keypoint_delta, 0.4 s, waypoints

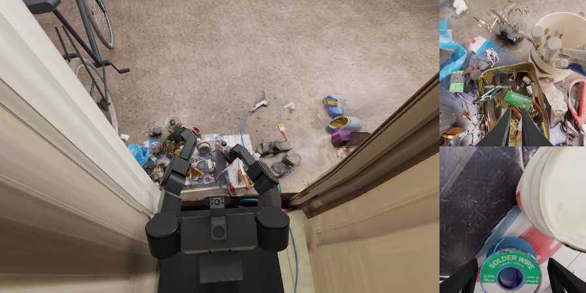R 80 1408 702, -18 97 18, 70 0 71, 65. L -277 1238 776, -50 73 46, 72 7 69, 11. Camera 1438, 0 87 49, 100 0 0

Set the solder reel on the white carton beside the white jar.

R513448480484494511489493519 L500500500503500503497500497
